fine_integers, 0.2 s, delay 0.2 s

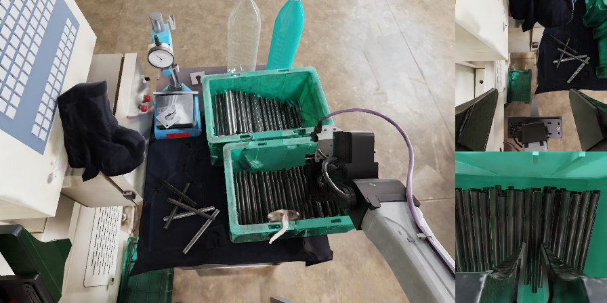R 300 -225 94, 52 5 -85, 7 -100 -2, 17. L 155 234 369, 81 -1 -59, -1 -100 0, 87. Camera 107 -10 706, 43 -2 -90, -5 -100 0
30039,-22516,9408,-29850,-936,-8381,1749,15465,23426,36892,28003,-173,14214,8689

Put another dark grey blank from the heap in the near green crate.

29419,-16821,15977,-29872,-3862,-8706,1734,15486,23419,36905,27997,-179,14216,8700
